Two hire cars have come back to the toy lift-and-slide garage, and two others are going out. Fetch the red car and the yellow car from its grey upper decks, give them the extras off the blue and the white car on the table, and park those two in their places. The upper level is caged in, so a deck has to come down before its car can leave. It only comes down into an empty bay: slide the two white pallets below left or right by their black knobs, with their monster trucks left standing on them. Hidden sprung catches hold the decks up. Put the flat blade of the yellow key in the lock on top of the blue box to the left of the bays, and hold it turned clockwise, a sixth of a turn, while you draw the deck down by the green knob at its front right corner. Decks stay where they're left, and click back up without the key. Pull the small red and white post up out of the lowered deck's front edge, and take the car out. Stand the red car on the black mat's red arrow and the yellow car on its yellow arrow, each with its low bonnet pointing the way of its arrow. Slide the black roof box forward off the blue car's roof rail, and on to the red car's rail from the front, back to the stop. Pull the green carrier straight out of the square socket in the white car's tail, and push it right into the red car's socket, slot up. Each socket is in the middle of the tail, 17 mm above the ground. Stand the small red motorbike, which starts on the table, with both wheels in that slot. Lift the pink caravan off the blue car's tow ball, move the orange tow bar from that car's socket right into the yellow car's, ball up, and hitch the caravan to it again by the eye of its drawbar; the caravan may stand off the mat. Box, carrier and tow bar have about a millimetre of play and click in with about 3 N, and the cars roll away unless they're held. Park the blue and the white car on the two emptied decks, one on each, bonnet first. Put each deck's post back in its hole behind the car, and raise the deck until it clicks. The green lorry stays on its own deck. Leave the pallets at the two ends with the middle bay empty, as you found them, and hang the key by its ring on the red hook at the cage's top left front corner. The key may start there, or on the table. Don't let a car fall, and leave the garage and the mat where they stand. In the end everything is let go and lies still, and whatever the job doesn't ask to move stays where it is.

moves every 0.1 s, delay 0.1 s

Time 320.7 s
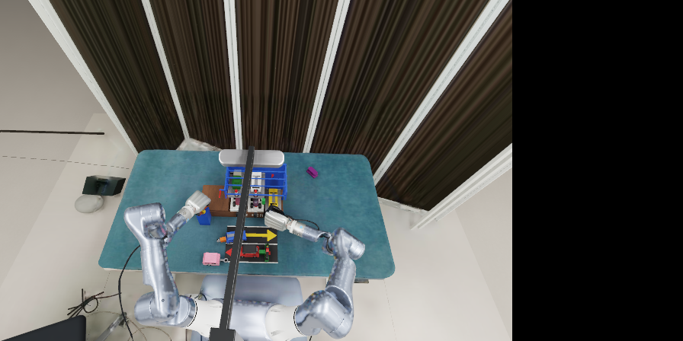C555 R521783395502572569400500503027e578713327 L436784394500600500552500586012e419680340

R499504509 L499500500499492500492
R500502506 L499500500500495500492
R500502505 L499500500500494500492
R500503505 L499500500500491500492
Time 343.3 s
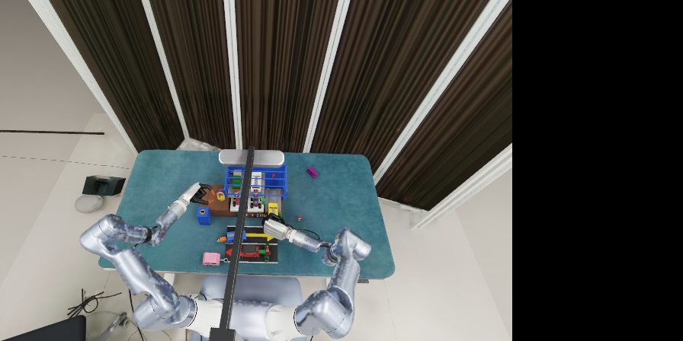C555 R520782384502572570400500503040e583710326 L454749393593536497502504600021e395672324

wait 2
R496485491500508500490
R491470482500516500490
R501479473497517502490
R517495471496515503490
R522503479497512502490
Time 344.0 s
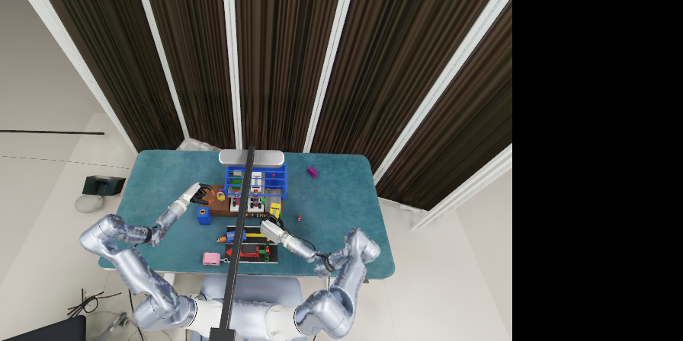C555 R521774378517570569403501523040e588707323 L454749393593536497502504600021e395672324

R521506482498512502490
R523511480499513502490
R523514479499512502490
R521518480499512502490
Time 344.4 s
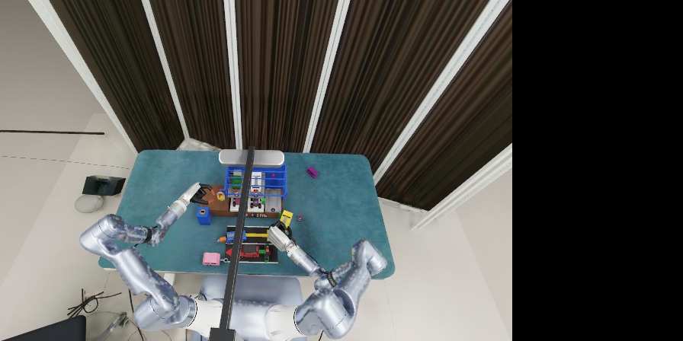C555 R531777370528571565408500540040e593714315 L454749393593536497502504600022e395672324

R520523481499514501490
R517524482499513501490
R514525483499512502490
R514526483500512501490
